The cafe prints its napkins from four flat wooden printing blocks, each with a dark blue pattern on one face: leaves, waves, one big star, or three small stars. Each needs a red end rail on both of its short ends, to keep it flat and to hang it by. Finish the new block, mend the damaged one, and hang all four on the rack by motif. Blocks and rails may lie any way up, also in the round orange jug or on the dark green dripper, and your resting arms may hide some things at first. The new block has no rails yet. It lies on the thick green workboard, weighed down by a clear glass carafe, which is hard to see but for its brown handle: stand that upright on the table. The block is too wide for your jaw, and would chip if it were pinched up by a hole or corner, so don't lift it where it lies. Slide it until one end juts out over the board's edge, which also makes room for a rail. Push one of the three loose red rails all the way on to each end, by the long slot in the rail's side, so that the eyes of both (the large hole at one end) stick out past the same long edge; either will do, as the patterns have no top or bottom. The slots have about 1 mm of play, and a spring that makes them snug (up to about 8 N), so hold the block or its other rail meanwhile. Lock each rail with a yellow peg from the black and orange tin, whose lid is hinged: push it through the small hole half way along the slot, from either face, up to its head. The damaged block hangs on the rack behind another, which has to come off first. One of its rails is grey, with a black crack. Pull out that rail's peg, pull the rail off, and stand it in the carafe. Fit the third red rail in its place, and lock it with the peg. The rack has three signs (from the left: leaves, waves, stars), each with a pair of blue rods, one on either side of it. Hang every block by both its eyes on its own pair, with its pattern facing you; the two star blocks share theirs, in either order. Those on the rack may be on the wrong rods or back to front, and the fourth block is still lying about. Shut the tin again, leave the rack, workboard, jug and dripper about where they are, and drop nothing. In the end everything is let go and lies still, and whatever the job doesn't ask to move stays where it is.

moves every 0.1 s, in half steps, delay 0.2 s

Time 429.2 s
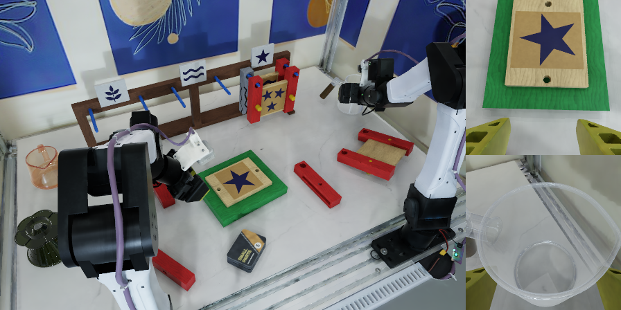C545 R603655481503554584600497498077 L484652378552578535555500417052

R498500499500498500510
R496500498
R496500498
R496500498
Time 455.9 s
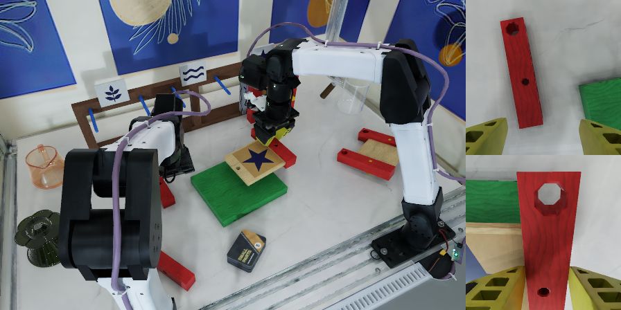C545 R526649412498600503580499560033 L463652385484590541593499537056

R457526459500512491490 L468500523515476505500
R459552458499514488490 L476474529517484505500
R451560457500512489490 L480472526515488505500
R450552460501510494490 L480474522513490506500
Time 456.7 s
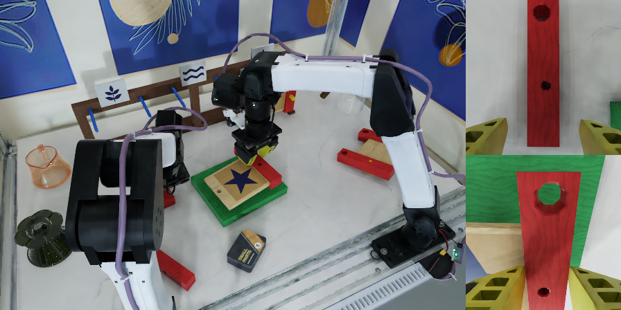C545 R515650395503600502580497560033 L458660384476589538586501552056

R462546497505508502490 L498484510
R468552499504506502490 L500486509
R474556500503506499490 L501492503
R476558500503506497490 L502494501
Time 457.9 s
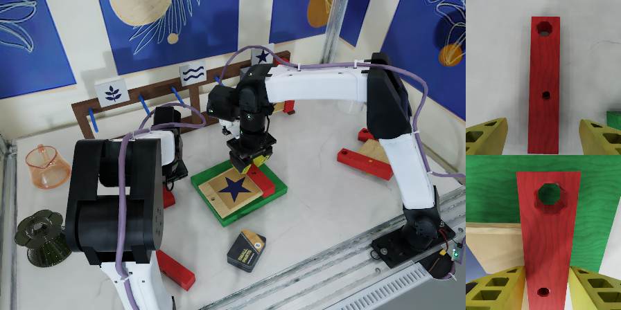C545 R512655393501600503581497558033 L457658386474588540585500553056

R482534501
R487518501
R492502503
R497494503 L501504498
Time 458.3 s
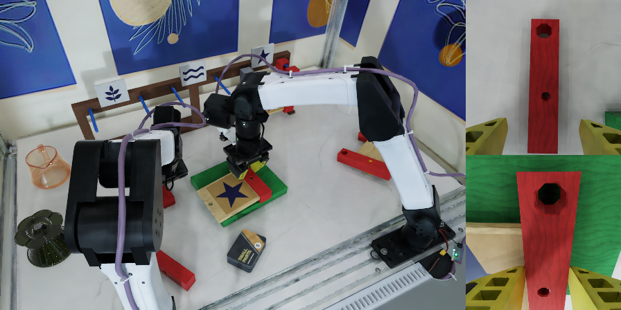C545 R511660393503600503582496557033 L457658386474587541585500553056

R499494502 L501504498
R499494502
R500494500
R500494500 L501502498
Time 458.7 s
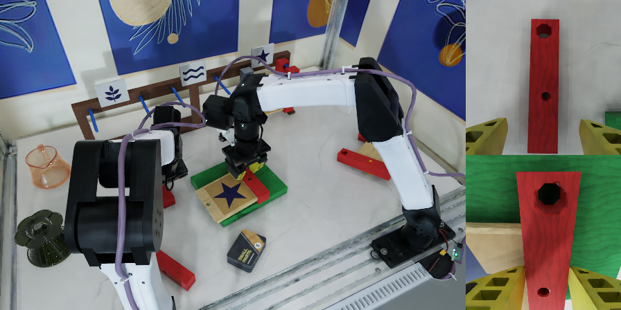C545 R510661393503600504583496556033 L457658386475588541585500553056

R500494500 L501502498
R500494500
R500496500
R500494500
R500496500
R500496500
R500496500
R500496500
R500496500
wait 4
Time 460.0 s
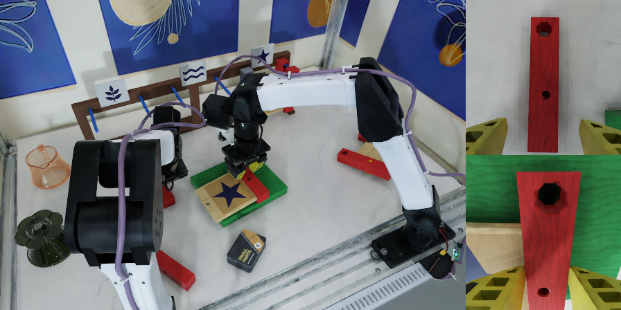C545 R509660393502600504583496556033 L457658386475588541585500553056

R503498499500498500523
R503498499500498500523
R503498499500498500520
hold
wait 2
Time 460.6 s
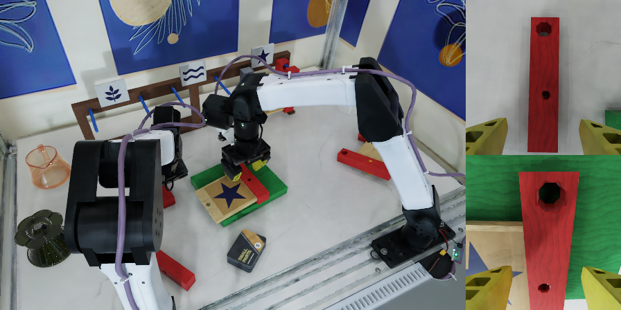C545 R509660393502600504583496556054 L457658386475588541585500553056

hold
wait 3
L497516507
L492528514
L491532516
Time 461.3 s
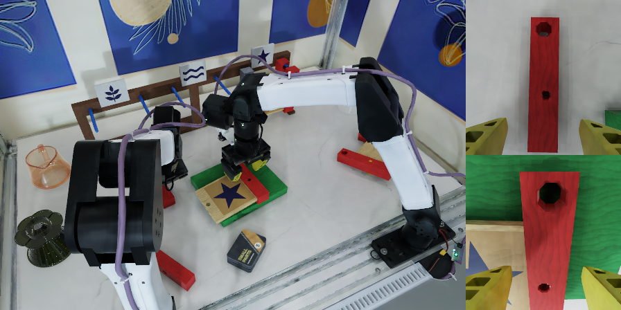C545 R509660393502600504582496557055 L457658386475588541585500553056

R503502499 L491540520
R503504499 L494540519
R503504499 L496538520
R503504499 L497532516
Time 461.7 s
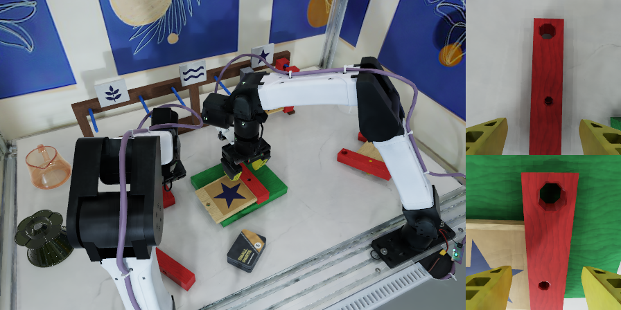C545 R509659393501600504582497557055 L455660387474588540584500554056

R503504499 L498532514
L496534514
L496538514501504503500
L494540513
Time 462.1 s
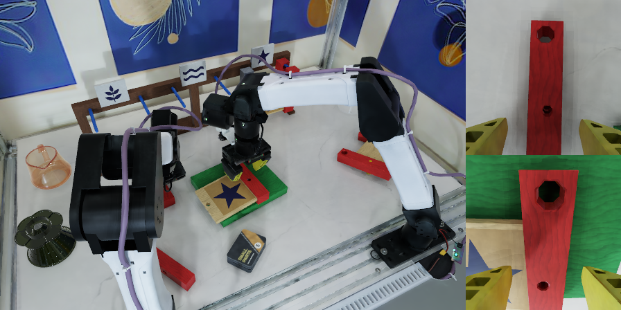C545 R510660393502600504582496557055 L455662389475588541584499554056

L497534507
L497532501
L499532497
L500532496
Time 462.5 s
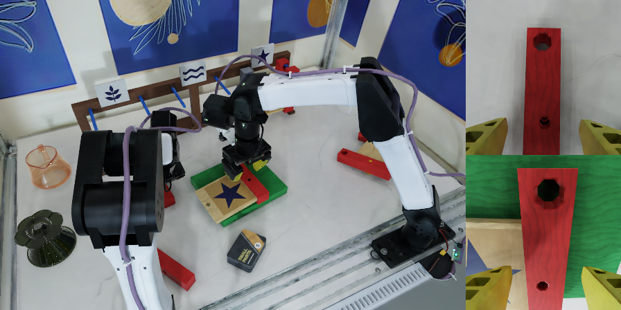C545 R510660393502600504582496557055 L454663391474587543585499553056

L501532494
L501534494
L501530492
L501520494
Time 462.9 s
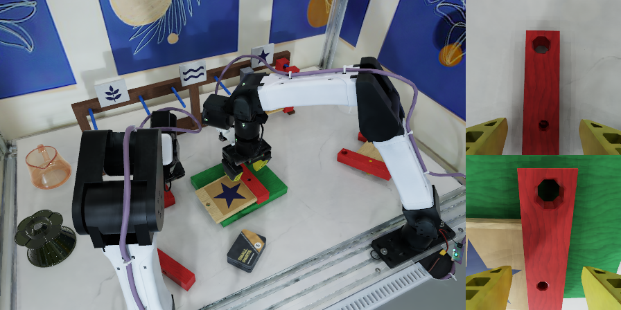C545 R510660393502600504582496557055 L454664391474586543585499553056

L500506500
hold
hold
hold
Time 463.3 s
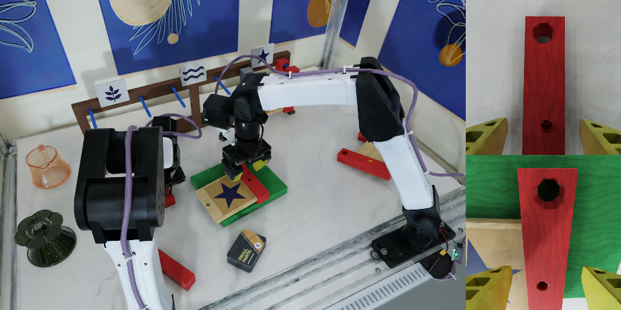C545 R510660393502600504582496557055 L454667391474587542585500552056

hold
L501500498498500499460
L501500498498500499460
L501500498498500499464
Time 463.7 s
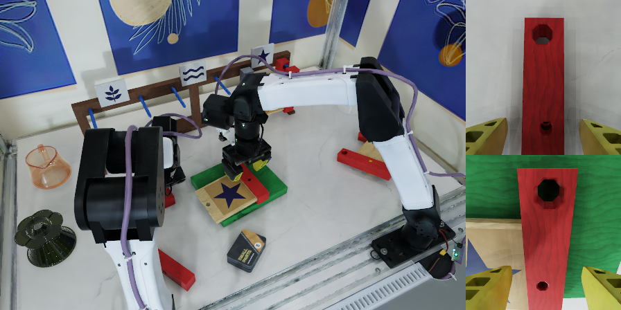C545 R510660393502600504582496557055 L454667391474587542585500552047

L500500500498500499469
L501500498498500499469
L500500500498498499469
hold
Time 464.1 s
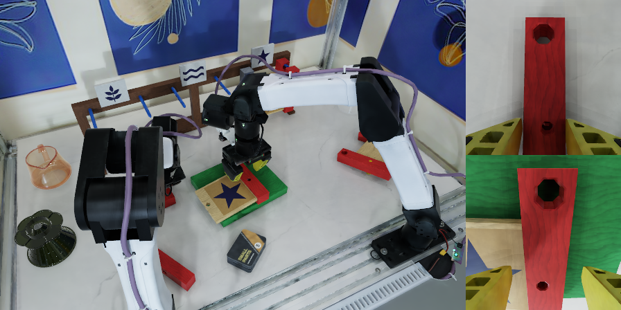C545 R510660393502600504582496557055 L454667391474587542585500552033

hold
hold
hold
hold
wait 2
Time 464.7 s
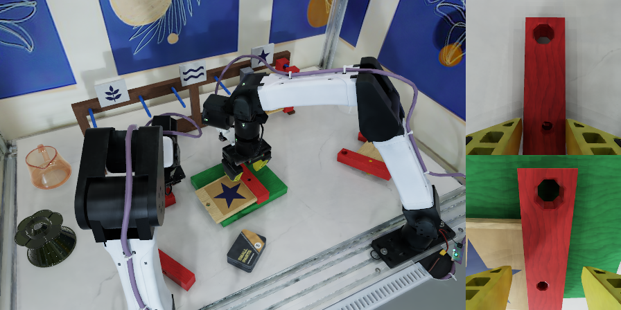C545 R510660393502600504582496557055 L454667391474587541585500552033

R499484502
R498468499
R498452499 L501482498
R498440499 L501466498
R505440498500494500500 L505450493
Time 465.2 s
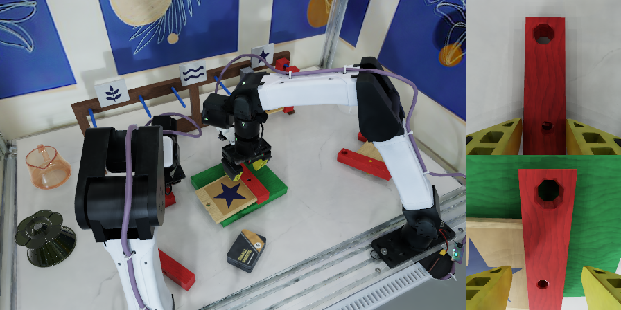C545 R510659393502600504582496557055 L454667391474588541585500552033

R513444495500488500500 L508438491
R521458496499474506500 L519426482509500500490
R520466498501462513500 L528412475513500499490
R519478502502458516500 L541408466516500498490
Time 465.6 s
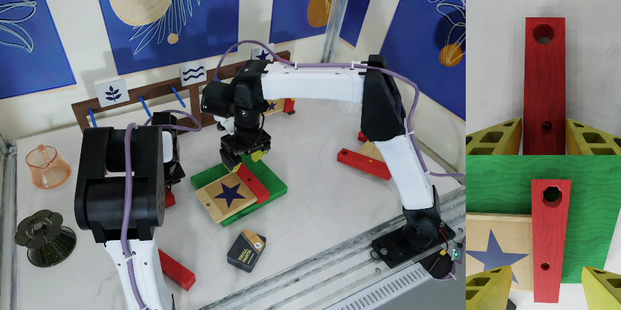C545 R509651394499600505581498559055 L454666388475590536585503553033

R505488504502458520500 L551416454516500498490
R493498510501462522500 L549432443512498499490
R491500511500464524500 L548454429507496499490
R487496510500464524500 L544466423507494499490
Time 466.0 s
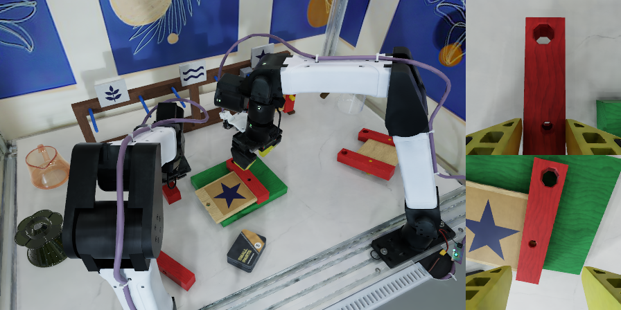C545 R514647392494600506568499573055 L461654384477589540585498552033

R486492507500464526500 L542472424506494501490
R484490506500462526500 L540480424508492501490
R486492507500462526500 L538488427510492502490
R486492507500462526500 L534496428510490502490
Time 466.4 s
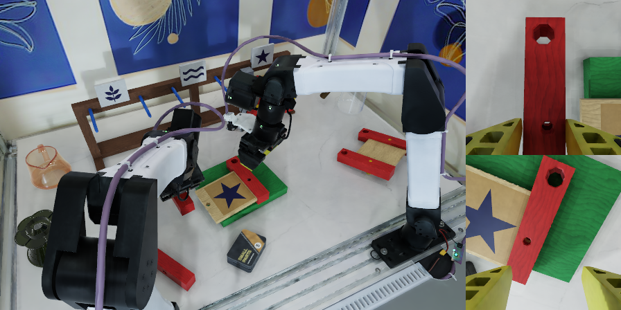C545 R516648393486599505555503584055 L470651373481590540586495551033

R486492507500462526500 L531504429510490502490
R485490504499460528500 L528512431513490501490
R485490504499462528500 L524518434513490501490
R488488503500456530500 L508508458512488503490
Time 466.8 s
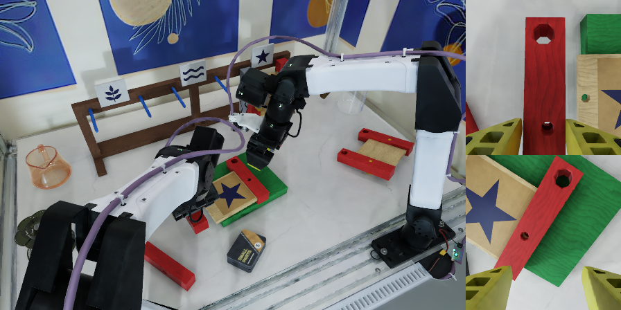C545 R518648393478598503539506592055 L479653361482590540586494551033

R488488503501452533500 L494494484514488504490
R488486503501446533500 L486486503514490504490
R488484503502444536500 L485486504514494504490
R486484503501442538500 L486486503513496506490
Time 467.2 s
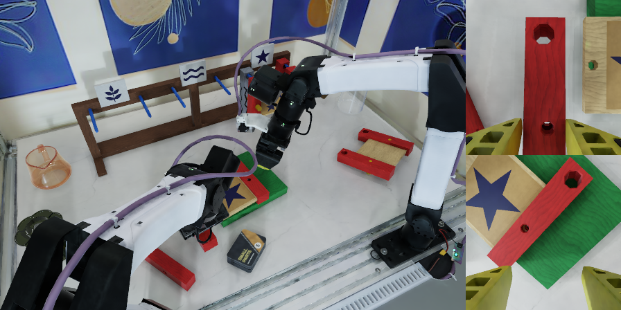C545 R521648394469595498521509597055 L483656354483590539585493553033

R489484500501442538500 L488486503513496506490
R489482500501440538500 L491486505511496505490
R490482498501440538500 L495492507508498501490
R491490496500440539500 L498496505
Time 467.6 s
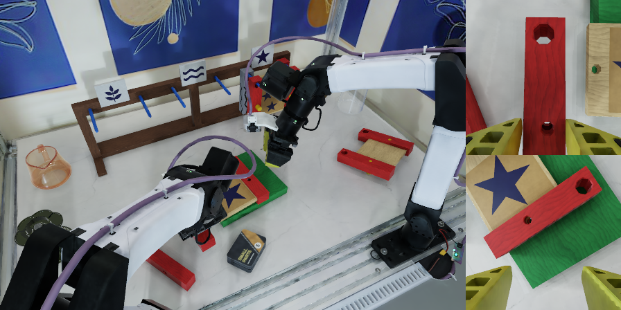C545 R523647395460591490495509599055 L481655353480589541584493555033

R493498495500440539500 L502498505
R494522493500440539500 L504496506
R492544494500440539500 L503498503
R488564493498448534500
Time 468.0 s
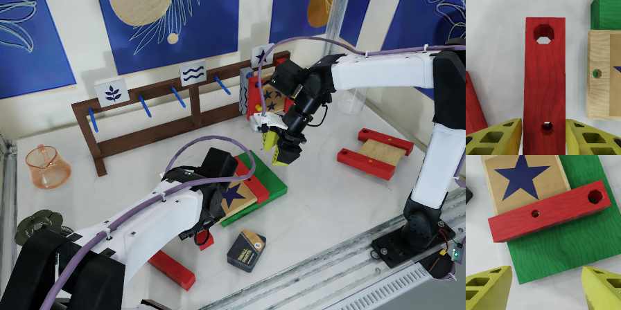C545 R525647395453586480469505595055 L481655354479588543583493555033

R482572492497458527500
R480556491495472522500
R474542491494482519500
R467534490493490516500
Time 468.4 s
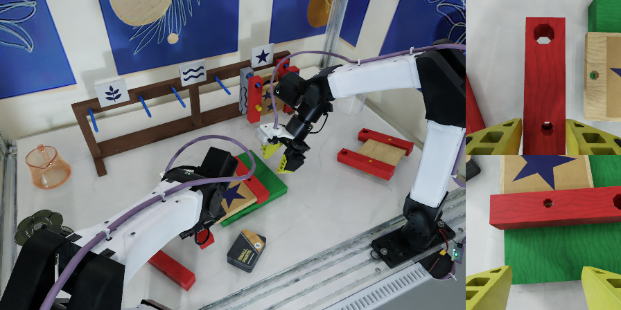C545 R527656394450582471448499586055 L481654354480587544583492555033

R471530492490494513500
R470526485488496508500
R468520479488496508500
R466516474486496507500
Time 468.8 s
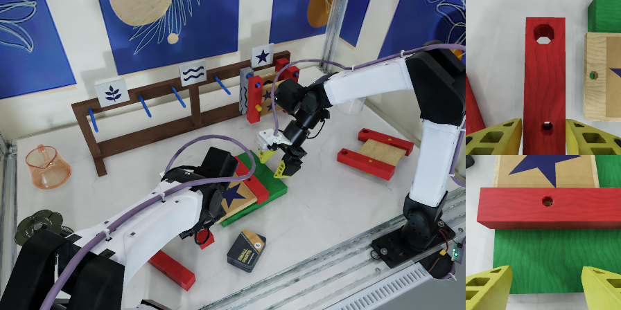C545 R526659395448580471445495584055 L481654354480587544583492555033

R472516479485498504500
R476518481483500504500
R474518480483500504500
R470516478485500504500
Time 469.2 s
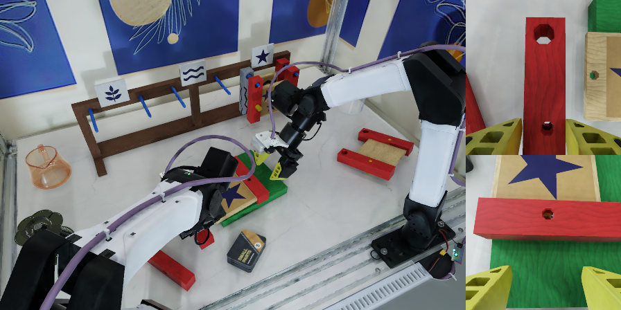C545 R523660393447580470444493582055 L481654354480587544583492555033

R468514477486500503500
R473514482486500503500
R480516487486502503500
R482516492486502503500
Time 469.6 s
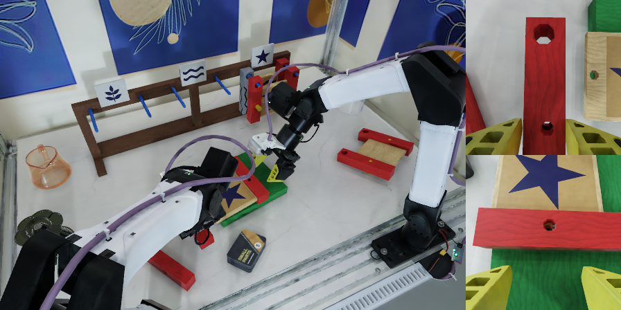C545 R521660391447579470443493582055 L481654354480587544583492555033

R484516493486502503500
R486516492486500503500
R486516492486500503500
R486510492488500501500
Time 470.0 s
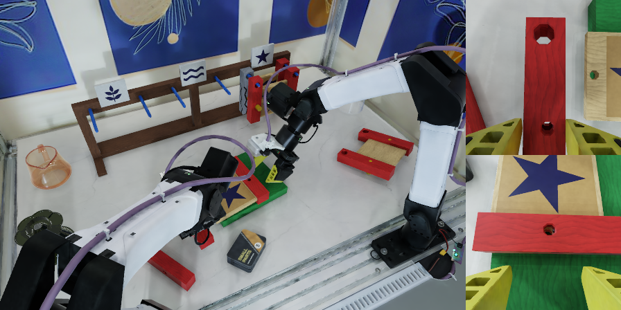C545 R520660391447579470444494582055 L481654354480587544583492555033

R489500495492500503500
R490492498496500505500
R491490500
R493492501
